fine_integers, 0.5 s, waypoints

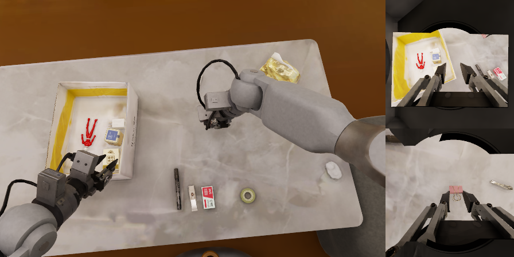R 602 -50 62, 8 25 -96, 99 4 9, 32. L 477 255 196, 57 -32 -76, -43 -90 5, 38. Camera 317 37 955, 29 -3 -96, -10 -100 0
60158,-5027,6228,-20712,-21755,-3639,3198,47710,25536,19602,27040,-5918,9866,3753

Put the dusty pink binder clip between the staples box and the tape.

39527,-6593,6276,-20704,-21065,-2979,1859,47716,25523,19615,27049,-5920,9885,3832
